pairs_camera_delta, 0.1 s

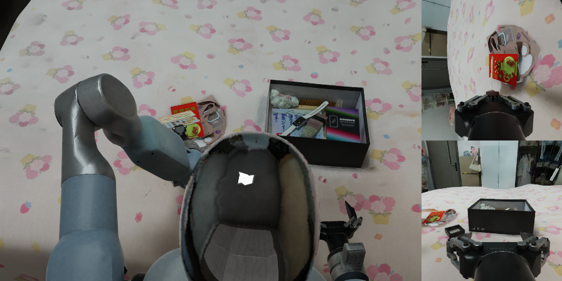R 290 155 1162, -3 -60 80, 100 -2 2, 104. L -105 -40 1372, -22 -39 90, 13 90 42, 1. Camera 1175, 0 -59 -81

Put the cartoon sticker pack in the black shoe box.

L: position x=+2 y=-21 z=-28 rotation rx=+0.2 ry=+0.2 rz=+0.4 grip=-1
